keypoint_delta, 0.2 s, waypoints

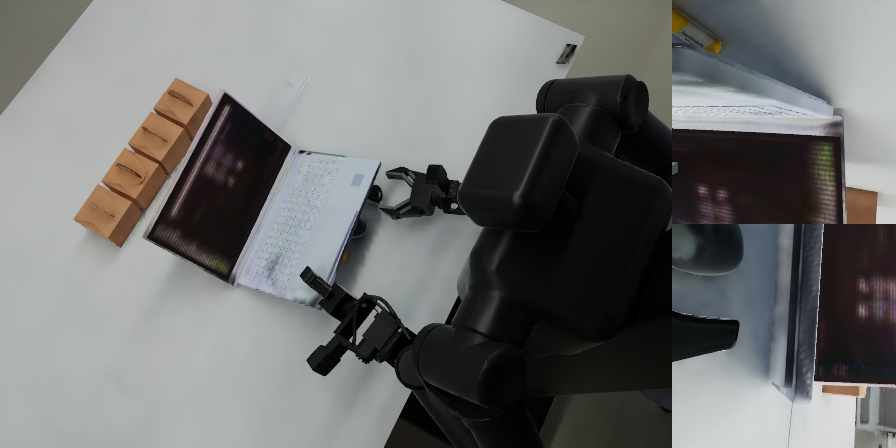R 112 1289 483, -91 36 22, 24 0 97, 79. L -42 1193 253, -56 54 63, -55 -81 21, 63. Camera 1325, 0 95 30, 100 0 0

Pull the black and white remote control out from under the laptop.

R485506504501501503497501495 L500500500503504499498497501
